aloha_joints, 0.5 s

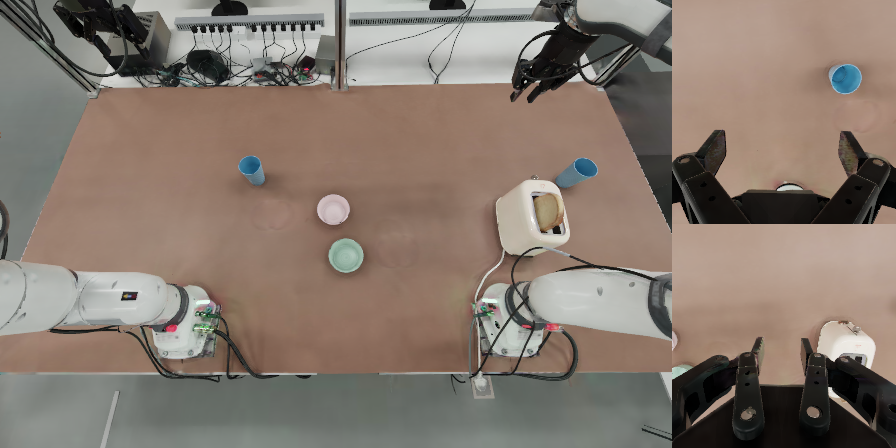R joints 3 -14 3 -113 3 99 9, 483 -455 416, -2 3 -100, -3 -100 -3, 37. L joints -1 -5 -4 -91 2 88 0, 526 501 504, 2 3 -100, -7 -100 -3, 85. Camera -52 19 932, 35 1 -94, 0 -100 -1
[-0.025, -0.095, -0.066, -1.589, 0.030, 1.537, 0.004, 0.99, 0.047, -0.240, 0.057, -1.971, 0.053, 1.733, 0.157, 0.44]

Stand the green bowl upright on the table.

[-0.025, -0.095, -0.066, -1.589, 0.030, 1.537, 0.004, 0.99, 0.098, -0.379, 0.109, -2.197, 0.126, 1.844, 0.210, 0.43]
